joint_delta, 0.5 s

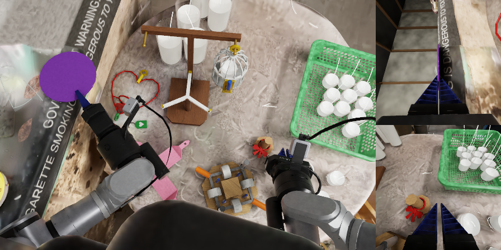R joints -54 -56 98 -107 13 59 26, 415 -212 57, 77 4 -64, 6 -100 0, 11. L joints -7 18 -35 -90 -78 90 77, 375 372 194, 63 77 0, 0 0 -100, 4. Camera 138 7 914, 30 9 -95, 27 -96 0

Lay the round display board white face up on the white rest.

R500500500500500500500499 L548560443329495453578496
